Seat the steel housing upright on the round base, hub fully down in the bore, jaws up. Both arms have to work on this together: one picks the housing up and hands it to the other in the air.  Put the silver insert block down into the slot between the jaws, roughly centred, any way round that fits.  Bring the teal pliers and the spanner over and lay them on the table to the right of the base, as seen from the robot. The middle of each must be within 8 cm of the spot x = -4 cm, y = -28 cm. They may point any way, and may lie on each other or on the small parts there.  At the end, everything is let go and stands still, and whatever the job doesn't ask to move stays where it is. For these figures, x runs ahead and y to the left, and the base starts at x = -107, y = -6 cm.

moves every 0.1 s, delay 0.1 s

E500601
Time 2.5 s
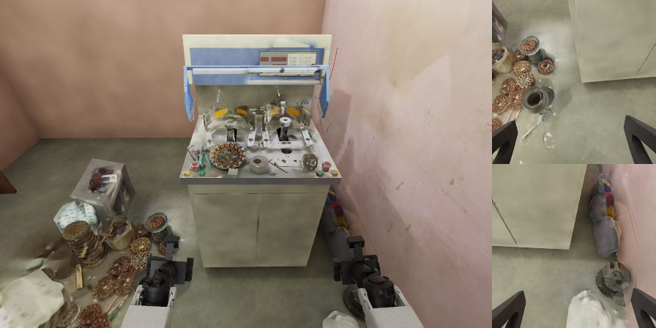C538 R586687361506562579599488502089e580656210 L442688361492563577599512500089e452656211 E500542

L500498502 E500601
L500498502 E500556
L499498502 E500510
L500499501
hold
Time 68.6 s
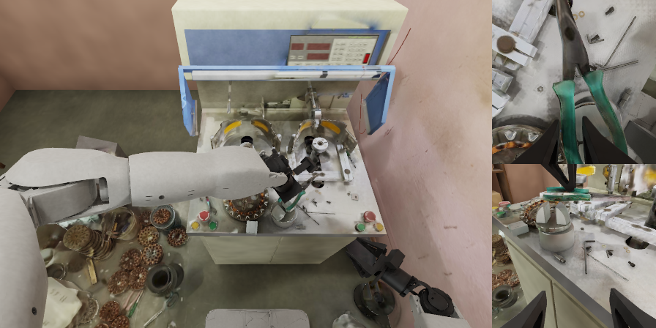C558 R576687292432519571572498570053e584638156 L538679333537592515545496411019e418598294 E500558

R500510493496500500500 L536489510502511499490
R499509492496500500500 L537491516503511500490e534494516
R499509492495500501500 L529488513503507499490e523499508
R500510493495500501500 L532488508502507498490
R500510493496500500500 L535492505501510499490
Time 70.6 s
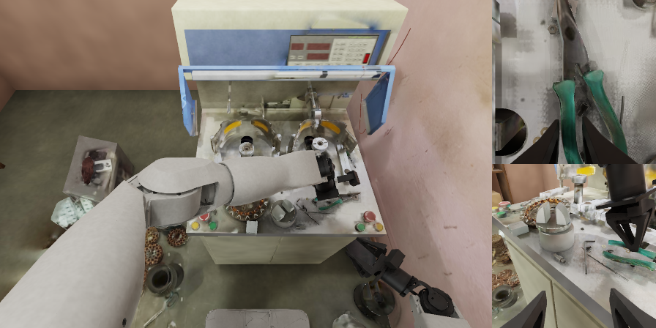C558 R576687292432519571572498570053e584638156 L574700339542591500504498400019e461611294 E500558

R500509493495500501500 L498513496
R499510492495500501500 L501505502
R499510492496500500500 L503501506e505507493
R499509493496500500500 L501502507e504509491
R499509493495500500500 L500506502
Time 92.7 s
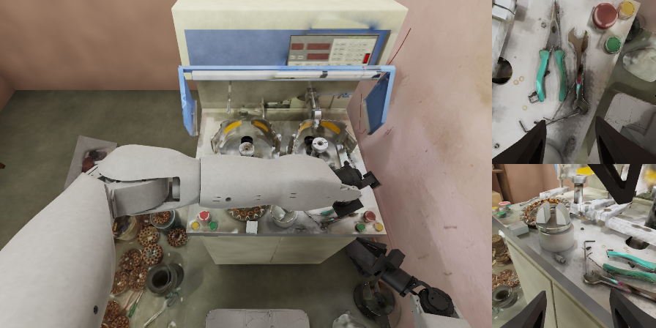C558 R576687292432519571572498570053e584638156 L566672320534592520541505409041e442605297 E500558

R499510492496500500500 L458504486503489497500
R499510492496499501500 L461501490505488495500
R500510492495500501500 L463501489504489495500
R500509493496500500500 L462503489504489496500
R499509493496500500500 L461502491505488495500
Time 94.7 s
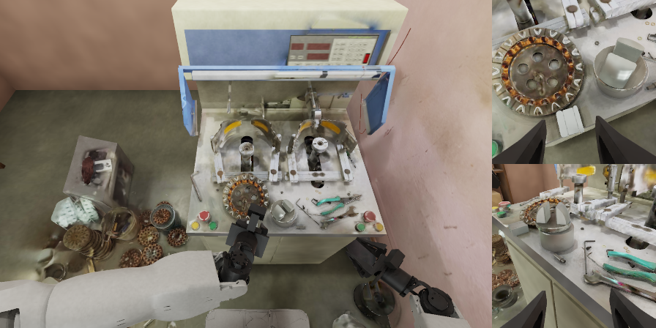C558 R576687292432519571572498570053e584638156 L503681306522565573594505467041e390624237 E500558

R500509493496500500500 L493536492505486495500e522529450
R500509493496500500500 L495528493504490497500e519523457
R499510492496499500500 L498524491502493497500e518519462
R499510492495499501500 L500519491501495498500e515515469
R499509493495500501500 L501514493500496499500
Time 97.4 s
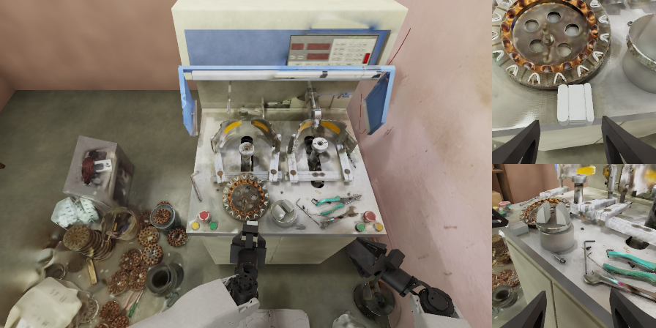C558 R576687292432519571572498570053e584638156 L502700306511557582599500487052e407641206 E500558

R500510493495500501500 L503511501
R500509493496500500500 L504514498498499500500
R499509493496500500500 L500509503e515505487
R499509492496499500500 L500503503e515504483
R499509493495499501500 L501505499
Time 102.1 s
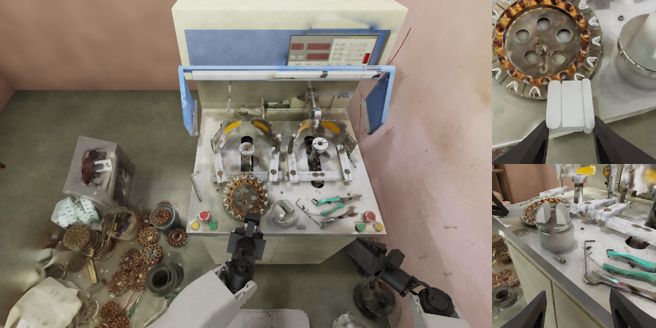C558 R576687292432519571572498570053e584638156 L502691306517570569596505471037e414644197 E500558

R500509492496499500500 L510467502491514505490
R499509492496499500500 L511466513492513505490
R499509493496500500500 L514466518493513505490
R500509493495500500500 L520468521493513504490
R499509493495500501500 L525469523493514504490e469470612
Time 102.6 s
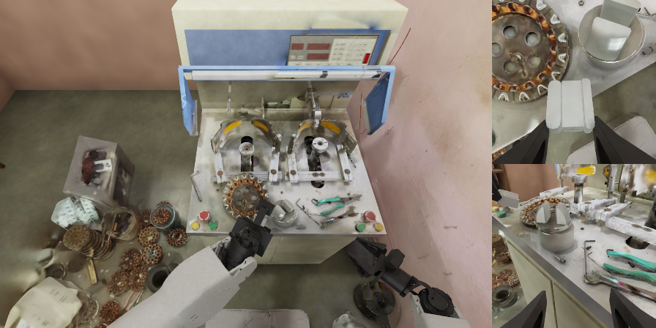C558 R576687292432519571572498570053e584638156 L509681307524583550586506449037e411643211 E500558

R499509493496500501500 L527470524490516506490e467453636
R500510493496500500500 L526468530487519510490e470434657
R500510492496500500500 L529464535485522512490e477416678
R499509492495500500500 L534460539482525514490e486394696
R499509493495500500500 L533459539481526516490e492380699
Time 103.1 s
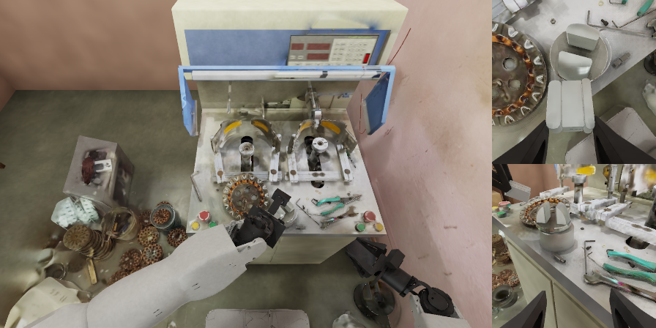C558 R576687292432519571572498570053e584638156 L517677309529586541579502439037e408638233 E500558

R499510493496500501500 L531459540480527517490e499365702
R499509492496499501500 L523462537488545524490e500323716
R499509492496499500500 L514465537496563530490e505293720
R500509493495500500500 L506468535504580536490e510278714
R500509493495500500500 L498472534511596542490e509286698
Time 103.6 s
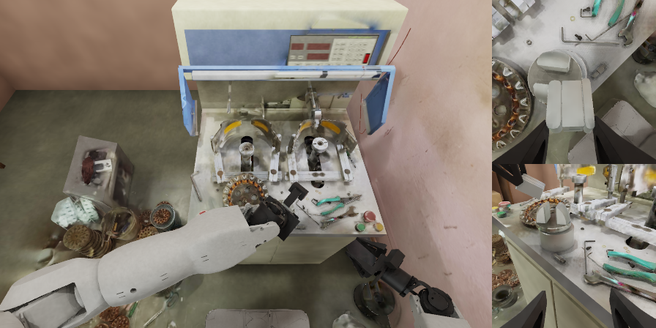C558 R576687292432519571572498570053e584638156 L528673310535588533568501426037e408630253 E500558

R499511493496500501500 L488475535519611547490e510293683
R500513492496500501500e500496499 L478478535526627552490e509299667
R499513492495500500500e500493499 L469479536534642557490e508305652
R499512492495500500500e500492499 L462481537541657561490e506318636
R500511492496500500500e500493499 L455484538549671565490e505331620
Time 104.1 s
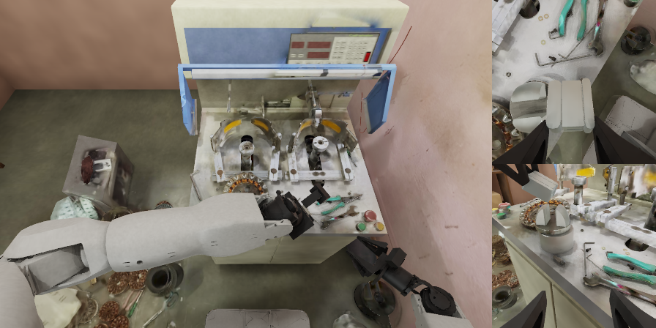C558 R576685292432518571572498570053e584637155 L538669309541587529548506412037e409618271 E500558

R499510492495499500500 L450488537556685568490e504342607
R499510492495500501500 L444491537563699572490e503355593
R500509492496500500500 L440494537571712574490e503368580
R500508492496500500500 L435498536569703573490e500390565
R499508493496499500500 L432502535568694572490e498413550
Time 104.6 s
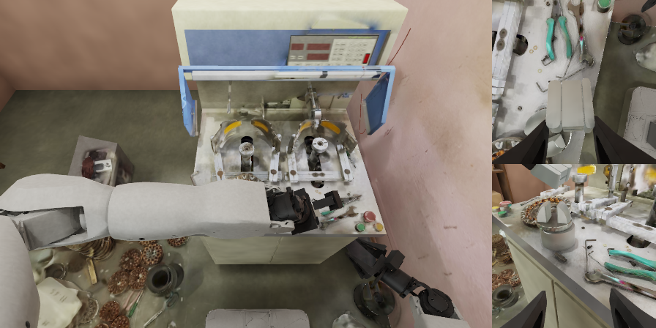C558 R576687291432519571572498570053e584638155 L543666310548584525513521403037e410603286 E500558

R499509494496500500500 L428507534566682571490e495435535
R499509494496500501500 L426510532563667569490e494457521
R499509493496500501500 L424514529560652567490e493475510
R499509493496499500500 L423518526557638564490e492489502
R499509493496499500500 L422521525554623561490e492500496
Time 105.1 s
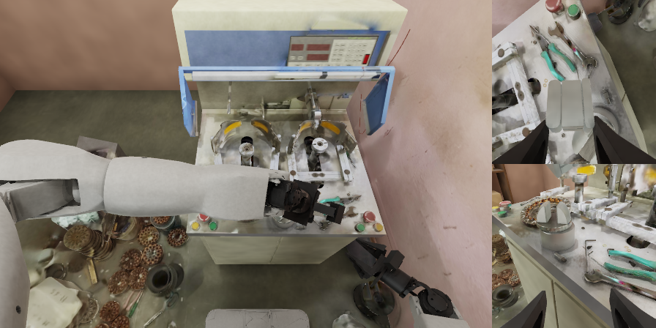C558 R576688291432519571572498570053e584638156 L544663312553584514455542422037e410593293 E500558

R499509493496500500500 L424520526551608557490e492509492
R499509494496500500500 L427520528547591552490e492515488
R499509493495500501500 L432520528541574546490e493520485
R499509493495500500500 L440519525541578542490e494513490
R499509493496500500500 L453513523540581536490e496504496
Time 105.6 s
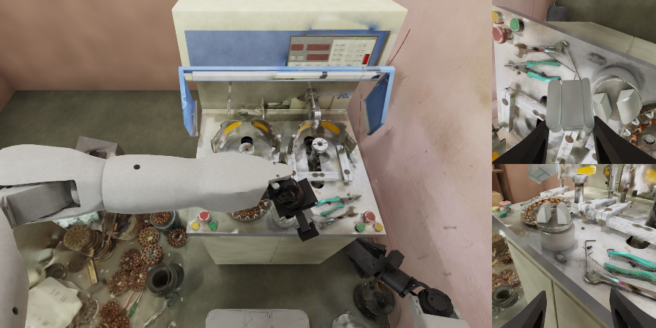C558 R576688291432519571572498570053e584638156 L534666313536593510407537491037e409594292 E500558

R499509493496500500500 L466506521537585530490e498496502
R499509493496500501500 L475501518534587527490
R499509493495500501500 L483503515525567522490
R499509492495499500500 L487502517517544518490
R499509493496499500500 L499498516509520509490e506516496
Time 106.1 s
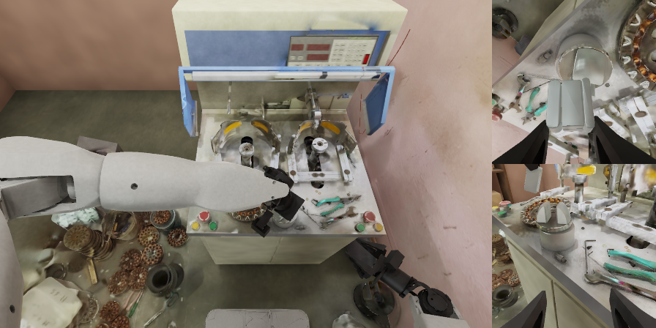C558 R576688291432519571572498570053e584638156 L525672317522596518434501575037e409592293 E500558

R499509493496500500500 L507494510503504501490e502529487
R500509493496500500500 L507502499e500530485
R499509493496500501500 L501515491497501501490e502519491
R499510493495500501500 L501512495
R499509493495500500500 L505503503
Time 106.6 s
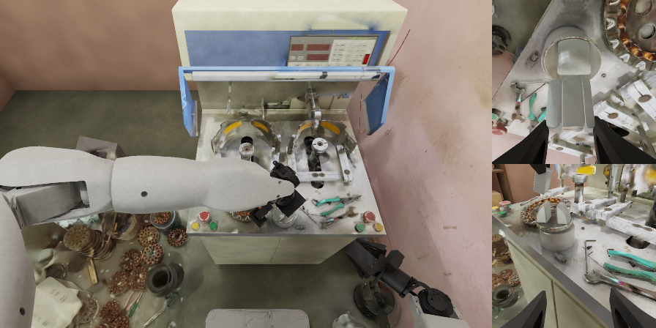C558 R576688291432519571572498570053e584638156 L527674320521596519437498578037e412596292 E500558

R499509493496500500500 L507497507
R499509492496499500500 L507496502
R499509493496499501500 L505495500
R499509493495500501500 L504495500
R500509493495500500500 L504495500
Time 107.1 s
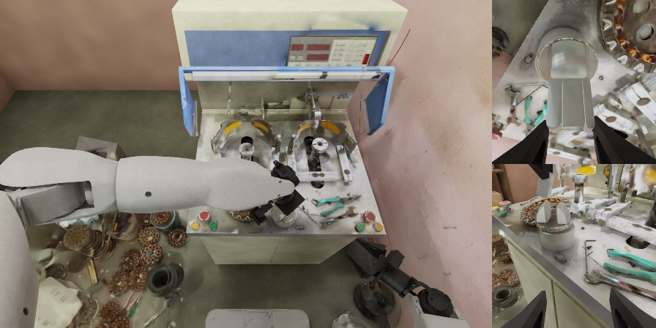C558 R576688291432519571572498570053e584638156 L528674322521596520437498578037e412597292 E500558

R499509493496500500500 L503495500
R499510493496500500500 L503495500
R499509493496500501500 L503495500
R499509492495500501500 L503495500
R499509492495499500500 L504495500
R499509493496499500500 L503495500
R499509493496500500500 L502496500
R500509493496500500500 L502497499
R499509492496500501500 L502497500
R499510492495500501500 L502497500
R499509493495500500500 L502497500
R499509493496500500500 L502497500
R499509492496499500500 L502497500
R499509493495499500500 L501497500
R499509493495500501500 L501497500
R499509493496500501500 L501498500
R499510492496500500500 L501498500
R499509493496500500500 L500498500
R499509492495500500500 L500498500
R499509493495500501500 L500498500
R500510493496499501500 L500498501
R500509493496499500500
R500509493496500500500
R499509493495500500500
R499509493495500500500 L500498501
R499509492496500500500 L500505501
R499509492496500500500 L500513502499501499490
R499509493496500501500 L499516501
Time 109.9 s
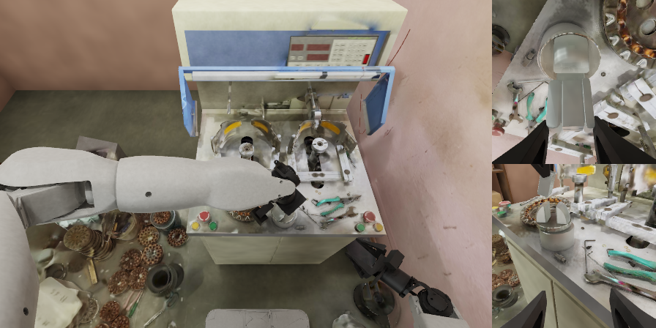C558 R576688291432519571572498570053e584638156 L530674322524595520438499579037e413597292 E500558

R499509493496499501500 L497516500
R499509493495499500500 L500512499
R500509493495500500500 L504508499
R499509493496500500500 L507505501e507508498
R499509492496500500500 L506505501e507508498
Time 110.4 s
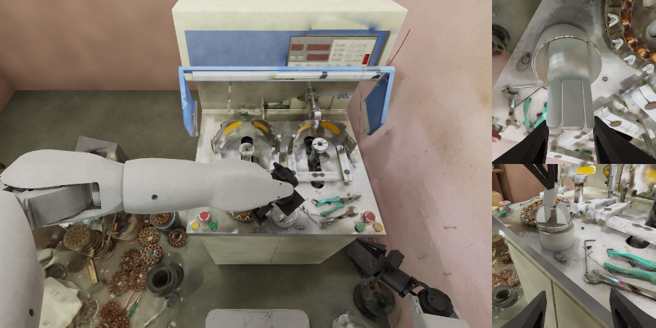C558 R576688291432519571572498570053e584638156 L530678324524595520438499579037e414599291 E500558

R499509492496500501500 L503505500501500499490
R499510492495500501500 L500506497502500498490
R499509493495500500500 L498504498504499494490
R499509493496500500500 L497503497506499492490
R499509493496499500500 L497502497506499491490
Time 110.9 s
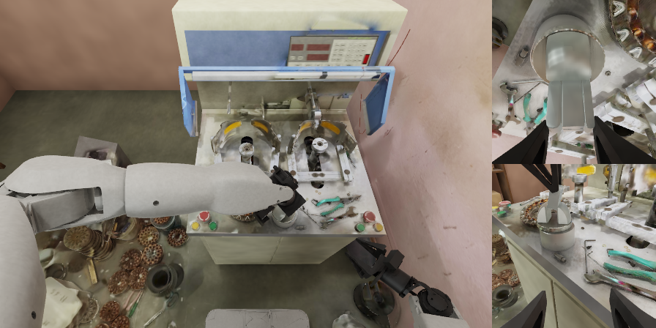C558 R576688291432519571572498570053e584638156 L531680324530592525438499579037e412602289 E500558

R499509493496500500500 L495502497506500491490e481515477
R499509492495500501500 L495504496505500492490e483518474
R499510492495500501500 L496506495505499492490
R499509493496499500500 L496510494504499494490
R499509493496499500500 L498509495503500495490e493514481
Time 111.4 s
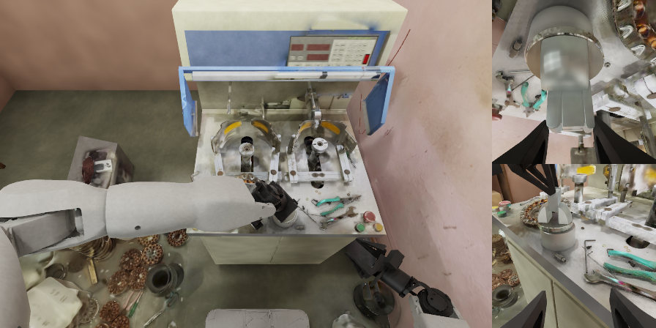C558 R576688291432519571572498570053e584638156 L530682324542584534438499578037e405607280 E500558

R499509492495500500500 L498509496e497517481
R499509492495500500500 L498512495
R499509492496500501500 L499512494
R499509493496500501500 L500510498
R499510493496500500500 L500510498e503510491
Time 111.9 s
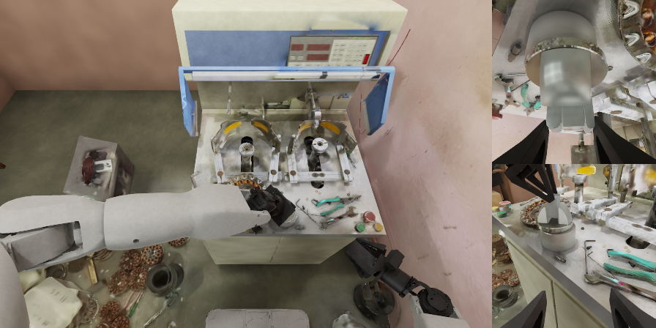C558 R576688292432519571572498570053e584638156 L529685324544582536438499578037e404611275 E500558

R499509493495499500500 L501506497e502509492
R499509493495499500500 L500505495
R499509493496500500500 L500503496
R500509492496500501500 L499502497
R499510492495500501500 L499501498
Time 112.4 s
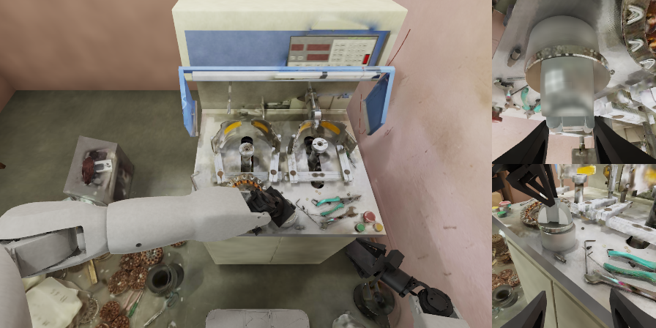C558 R576688292432519571572498570053e584638156 L530687323544582535438500579037e405613274 E500558

R499510492495500500500 L499501498
R499509493496500500500 L499501498
R499509492496499500500 L499501498
R499509493496500500500 L499501498
R499509493495500501500 L500501498
R499509492495500501500
R500509492496500500500
R500509492496500500500
R499510493495499500500 L500500499500500501534
R499510493495499500500 L500500499500500501534
R500509493496500501500 L500499499500500500530
R499509493496500501500 L499499499500500500510
R499509493496500500500
R500509492495500500500
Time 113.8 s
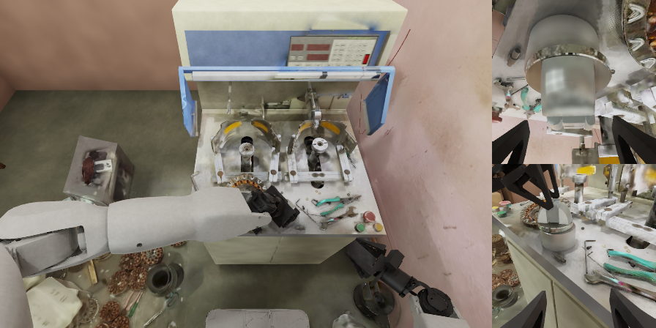C558 R576688292432519571572498570053e584638156 L530686323544582536438499579069e405613274 E500558

R499509492495500500500
R499509492496500500500 L499489499
R499509493496500501500 L500478499
R499509493496500501500 L498465497
R499509493495499500500 L493458499
R499509493495500500500 L489462499
R500509493496500500500 L489470497
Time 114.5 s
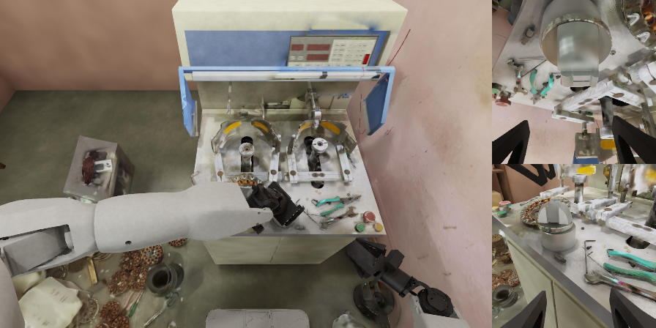C558 R576688292432519571572498570053e584638156 L530671321545582535438500579069e402610274 E500558

R499510492496500501500 L492484498
R499509492496500501500 L496495499e496490504
R499509493495500500500 L498500501e499492505
R499509493495499500500 L498498503
R499509492496499500500 L499497504
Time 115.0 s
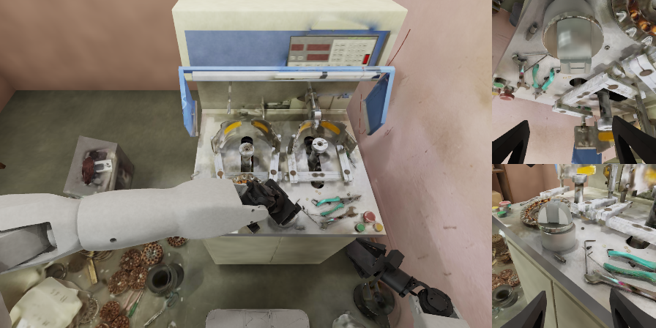C558 R576688292432519571572498570053e584638156 L527668319544583535439500579069e398607275 E500558

R500509493496500500500 L499497503
R500510492495500501500 L499498503
R499510492495500501500 L499498503
R499509493496500500500 L500498502
R499509493496500500500 L500498502
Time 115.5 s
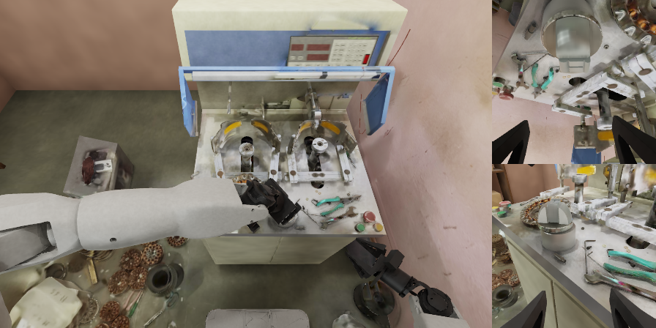C558 R576688292432519571572498570053e584638156 L527668320544583535439500579069e398607275 E500558

R499509493496500500500 L499498503
R499509492495500501500 L499498503
R500509492495500501500 L499498503
R499509492496499500500 L499498502
R499509493496500500500 L499498503
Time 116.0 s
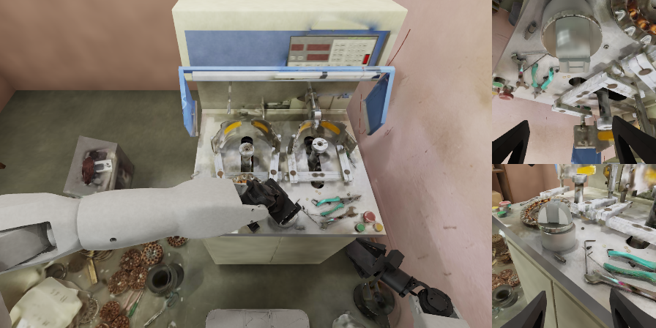C558 R576688292432519571572498570053e584638156 L527668320544583535439500579069e398607275 E500558

R500510493496500500500 L499498502
R499510493495500501500 L500498502
R499509493495500501500 L500498502
R499509492496499500500 L500498502
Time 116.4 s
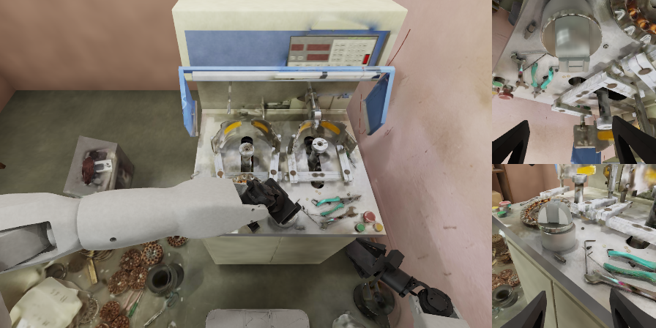C558 R576688292432519571572498570053e584638156 L527668320544583535439500579069e398607275 E500558

R499509492496499500500 L499498502
R500509493496500500500 L499498502
R500509493495500500500 L499499501
R499509492495500500500
done
